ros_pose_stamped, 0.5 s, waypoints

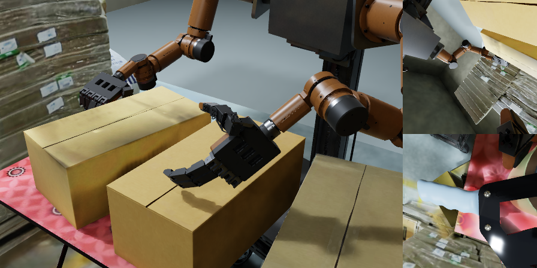R 695 -443 93, -8 -1 -100, -96 25 7, 66, tips -85 -56 161, -128 -151 144, -100 -167 144, -37 -90 42, -19 -109 35. L 785 250 389, -17 -97 18, 15 -21 -97, 151, tips -96 45 167, -185 208 112, -160 231 109, -37 91 42, -18 109 35. Base. Camera 1437 1048 946, -55 -68 -49, -78 63 0
right_pose: {position: {x: 0.6953, y: -0.4428, z: 0.0934}, orientation: {x: 0.610, y: -0.791, z: -0.020, w: 0.035}}
right_gripper: {position: 0.0664}
right_thumb: {thumb_x: -0.0851, thumb_y: -0.0565, thumb_z: 0.1607}
right_index: {index_x: -0.1282, index_y: -0.1511, index_z: 0.1444}
right_middle: {middle_x: -0.1000, middle_y: -0.1667, middle_z: 0.1441}
right_ring: {ring_x: -0.0374, ring_y: -0.0903, ring_z: 0.0420}
right_little: {little_x: -0.0186, little_y: -0.1089, little_z: 0.0354}
left_pose: {position: {x: 0.7851, y: 0.2498, z: 0.3887}, orientation: {x: 0.116, y: 0.629, z: -0.769, w: 0.004}}
left_gripper: {position: 0.1510}
left_thumb: {thumb_x: -0.0957, thumb_y: 0.0449, thumb_z: 0.1674}
left_index: {index_x: -0.1846, index_y: 0.2082, index_z: 0.1123}
left_middle: {middle_x: -0.1600, middle_y: 0.2313, middle_z: 0.1087}
left_ring: {ring_x: -0.0370, ring_y: 0.0905, ring_z: 0.0422}
left_little: {little_x: -0.0183, little_y: 0.1090, little_z: 0.0351}
base: {forward: 0.0000, left: 0.0000, turn_left: 0.000}

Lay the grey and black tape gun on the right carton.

right_pose: {position: {x: 0.6945, y: -0.4441, z: 0.2059}, orientation: {x: 0.613, y: -0.789, z: -0.016, w: 0.037}}
right_gripper: {position: 0.0619}
right_thumb: {thumb_x: -0.0851, thumb_y: -0.0566, thumb_z: 0.1606}
right_index: {index_x: -0.1281, index_y: -0.1508, index_z: 0.1438}
right_middle: {middle_x: -0.1002, middle_y: -0.1670, middle_z: 0.1442}
right_ring: {ring_x: -0.0376, ring_y: -0.0906, ring_z: 0.0420}
right_little: {little_x: -0.0187, little_y: -0.1091, little_z: 0.0355}
left_pose: {position: {x: 0.7852, y: 0.2496, z: 0.3889}, orientation: {x: 0.116, y: 0.630, z: -0.768, w: 0.004}}
left_thumb: {thumb_x: -0.0957, thumb_y: 0.0449, thumb_z: 0.1675}
left_index: {index_x: -0.1848, index_y: 0.2084, index_z: 0.1120}
left_middle: {middle_x: -0.1605, middle_y: 0.2316, middle_z: 0.1081}
left_ring: {ring_x: -0.0374, ring_y: 0.0908, ring_z: 0.0418}
left_little: {little_x: -0.0183, little_y: 0.1090, little_z: 0.0352}
base: {forward: 0.0002, left: 0.0003, turn_left: -0.001}
